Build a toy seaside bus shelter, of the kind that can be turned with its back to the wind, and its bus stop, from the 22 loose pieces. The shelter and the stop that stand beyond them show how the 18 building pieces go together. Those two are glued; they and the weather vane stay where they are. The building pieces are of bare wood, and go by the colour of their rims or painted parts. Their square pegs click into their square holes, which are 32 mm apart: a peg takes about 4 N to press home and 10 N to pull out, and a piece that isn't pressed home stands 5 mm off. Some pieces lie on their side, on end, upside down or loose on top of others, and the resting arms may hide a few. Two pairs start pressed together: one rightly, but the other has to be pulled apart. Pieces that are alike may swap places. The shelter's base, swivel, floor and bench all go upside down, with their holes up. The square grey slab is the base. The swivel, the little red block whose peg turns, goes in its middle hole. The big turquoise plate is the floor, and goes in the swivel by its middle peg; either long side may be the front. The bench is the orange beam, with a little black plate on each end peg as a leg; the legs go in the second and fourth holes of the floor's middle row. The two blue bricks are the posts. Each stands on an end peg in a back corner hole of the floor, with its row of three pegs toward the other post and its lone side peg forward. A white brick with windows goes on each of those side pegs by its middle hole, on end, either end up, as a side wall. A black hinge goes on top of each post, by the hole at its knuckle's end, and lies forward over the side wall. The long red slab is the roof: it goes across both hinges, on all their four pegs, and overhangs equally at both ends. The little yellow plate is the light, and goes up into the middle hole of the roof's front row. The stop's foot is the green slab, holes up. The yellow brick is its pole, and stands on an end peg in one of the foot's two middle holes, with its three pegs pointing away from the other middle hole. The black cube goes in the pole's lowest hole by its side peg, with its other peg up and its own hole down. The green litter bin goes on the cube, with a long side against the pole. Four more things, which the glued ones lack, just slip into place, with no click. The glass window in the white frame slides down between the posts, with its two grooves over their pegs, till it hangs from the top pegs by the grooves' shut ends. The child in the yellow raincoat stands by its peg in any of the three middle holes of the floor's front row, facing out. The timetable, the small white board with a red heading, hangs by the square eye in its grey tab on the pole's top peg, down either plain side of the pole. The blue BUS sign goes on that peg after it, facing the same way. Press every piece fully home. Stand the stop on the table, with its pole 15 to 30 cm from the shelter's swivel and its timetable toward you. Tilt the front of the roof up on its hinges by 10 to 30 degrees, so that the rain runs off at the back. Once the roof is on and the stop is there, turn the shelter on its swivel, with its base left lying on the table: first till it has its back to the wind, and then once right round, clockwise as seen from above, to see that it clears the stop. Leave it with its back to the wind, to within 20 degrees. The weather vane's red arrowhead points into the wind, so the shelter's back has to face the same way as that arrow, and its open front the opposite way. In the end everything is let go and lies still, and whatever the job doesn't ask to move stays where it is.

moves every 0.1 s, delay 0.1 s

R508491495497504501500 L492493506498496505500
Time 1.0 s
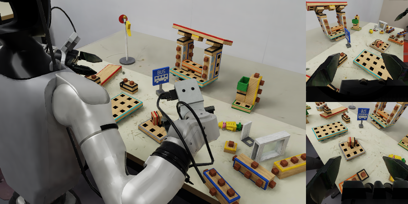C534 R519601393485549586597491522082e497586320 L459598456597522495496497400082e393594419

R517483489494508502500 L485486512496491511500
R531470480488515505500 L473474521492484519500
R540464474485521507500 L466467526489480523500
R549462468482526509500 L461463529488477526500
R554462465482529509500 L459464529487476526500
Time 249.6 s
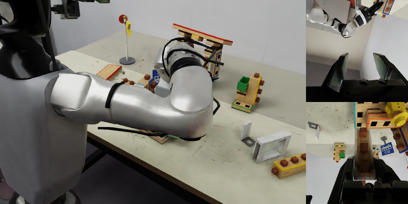C534 R523593409530574560413495549031e516559339 L471541424575526439555527579049e405548435

R503519500495499498490
R503518499497499498490
R502517499
R500515500
R499509501
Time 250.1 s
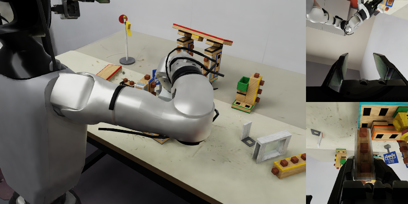C534 R525602408530578554413499550031e518563341 L471541424575526439555527579049e405548435

R499504501
R498501501
hold
hold
hold
hold
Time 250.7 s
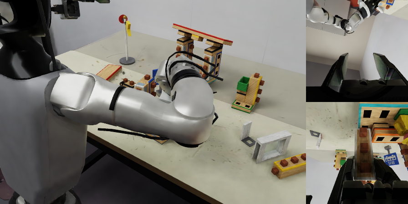C534 R525603408531578554413500550031e518564341 L471541424575526439555527579049e405548435

hold
hold
R497500502
R494501503501500500490
R494501503
R498500501
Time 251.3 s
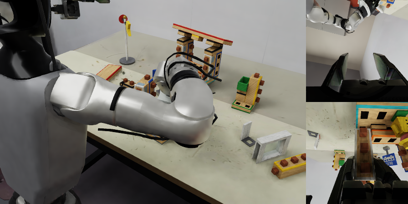C534 R523604409530578555413499549031e518565342 L471541424575526439555527579049e405548435

R499502500
R499503499
R499502500
R499502500
R500502500
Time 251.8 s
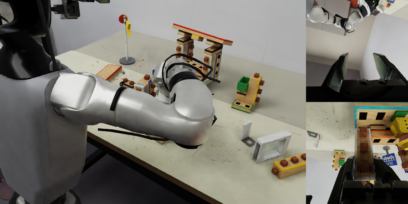C534 R523604409531578555413500549031e518565342 L471541424575526439555527579049e405548435

R500503500
R500504500
R500505500
R499503500
R500502500
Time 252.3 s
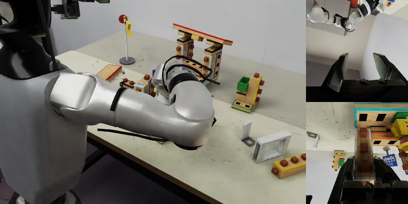C534 R523606409531577555413500549031e518566342 L471541424575526439555527579049e405548435

hold
hold
R499503500
R499505500
R500507500499499501490
R499508499
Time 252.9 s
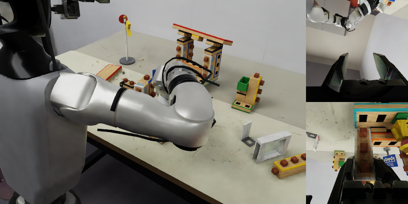C534 R523606409531577555413500549031e518567342 L471541424575526439555527579049e405548435

R499508498
R498507498
R497506498
R497505498
R497505498
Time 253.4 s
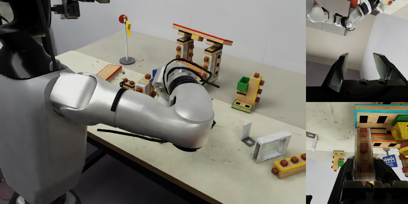C534 R523607410531577556413500549031e518567342 L471541424575526439555527579049e405548435

R498505498497500502490
R498505498
R498504498
R498504497
R498504497
R498504497
R498504497
R498503498
R498503498
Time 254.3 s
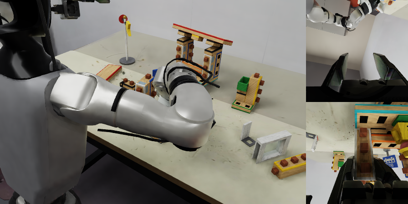C534 R523607410531577555413499549031e518567342 L471541424575526439555527579049e405548435

R498502498
R499501499
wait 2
R500502499500499501490
R501503498499499503490
R501503498499499503490
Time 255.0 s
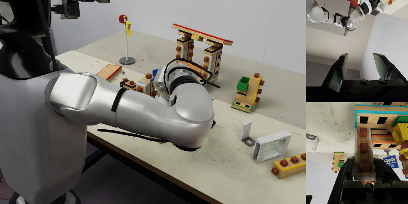C534 R523608410530578555413498550031e518567343 L471541424575526439555527579049e405548435

R500502499
R499502499
R499502499
R499502499
R499502499
R499501499
hold
R499502499
R499502499
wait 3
R500503498500500502490
R500504498500500503490
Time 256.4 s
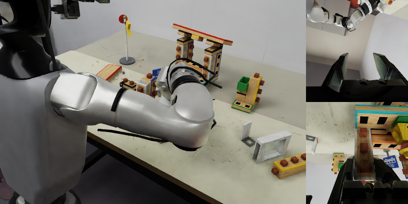C534 R524608410528579555413497549031e518567342 L471541424575526439555527579049e405548435

R500504498500500503490
R500503498
R499502498
R499502498
R499502498
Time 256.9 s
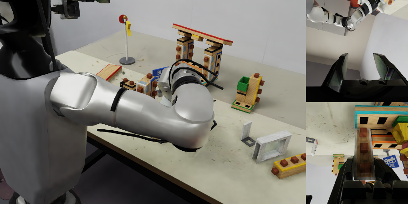C534 R524608409526579555413494550031e518567342 L471541424575526439555527579049e405548435

R499502498
R499502498
R499502498
R499502499
R499502498
R499502498
R499502499
R499502499
R500501499
R500500501500500500490
R500500501500500500514
R500500500500500500514
R501499501501501500511
R507489508506503498500
R507489508506503497500
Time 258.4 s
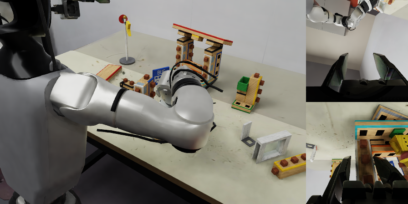C534 R522612407522583551412494547043e518568342 L471541424575526439555527579049e405548435

R507488508506502497500
R506490506504502497500
R500484497503501498500
R495478490
R490474484501501501500
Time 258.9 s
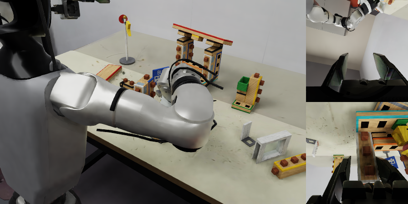C534 R523607408526580555413495549043e517565340 L471541424575526439555527579049e405548435

R488473483501501502500
R498471487508511509500
R508469493515519515500
R517468499523529521500
R523466501528534523500
